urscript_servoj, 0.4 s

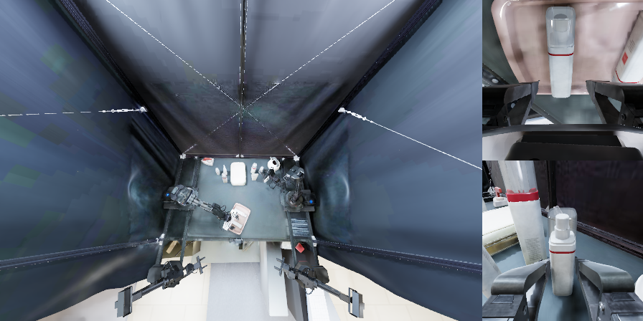R joints -46 20 69 -1 -75 1, 264 -205 55, 68 68 -27, 70 -71 -1, 28. L joints -23 17 21 -2 25 -175, -199 25 50, -20 -41 -89, 89 -45 0, 53. Camera -226 8 1254, 44 -1 -90, 1 -100 2
servoj([-0.8075, 0.3566, 1.2007, -0.0156, -1.3058, 0.0175]) # right
rq_move(140) # right
servoj([-0.3972, 0.2984, 0.3637, -0.0427, 0.4284, -3.0620]) # left
rq_move(35) # left

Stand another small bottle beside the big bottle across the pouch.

servoj([-0.8088, 0.3816, 1.1906, -0.0171, -1.3265, 0.0165]) # right
rq_move(255) # right
servoj([-0.3974, 0.3504, 0.3820, -0.0552, 0.3808, -3.0475]) # left
rq_move(37) # left
